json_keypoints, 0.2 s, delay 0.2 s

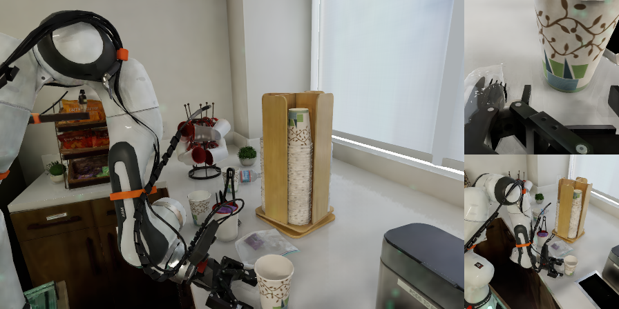R 472 -151 20, 63 -66 -41, -73 -68 -1, 82. Camera 154 -568 527, 54 80 -28, 82 -57 -6
{"arm": {"points": [397.1, -71.0, 69.0, 509.7, -115.9, 21.0, 435.1, -185.5, 19.6]}}

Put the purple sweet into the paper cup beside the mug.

{"arm": {"points": [410.9, -30.0, 166.9, 508.6, -90.1, 104.8, 417.8, -133.6, 87.9]}}
